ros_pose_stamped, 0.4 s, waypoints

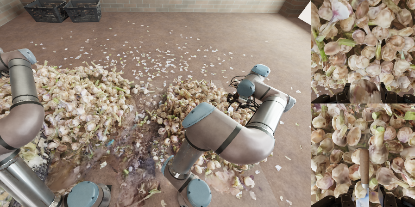R 479 -595 237, -1 0 -100, 57 82 0, 45. L 662 769 406, 51 12 -85, -23 97 0, 54. Camera -67 -54 964, 63 -2 -78, -2 -100 1
right_pose: {position: {x: 0.4791, y: -0.5952, z: 0.2371}, orientation: {x: -0.301, y: -0.954, z: -0.001, w: 0.004}}
right_gripper: {position: 0.0446}
left_pose: {position: {x: 0.6616, y: 0.7690, z: 0.4063}, orientation: {x: -0.113, y: 0.956, z: 0.030, w: 0.270}}
left_gripper: {position: 0.0536}

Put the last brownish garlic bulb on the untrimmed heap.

right_pose: {position: {x: 0.4791, y: -0.5951, z: 0.2370}, orientation: {x: -0.301, y: -0.954, z: -0.001, w: 0.004}}
right_gripper: {position: 0.0445}
left_pose: {position: {x: 0.6369, y: 0.9125, z: 0.3726}, orientation: {x: -0.356, y: 0.882, z: -0.015, w: 0.310}}
left_gripper: {position: 0.0129}
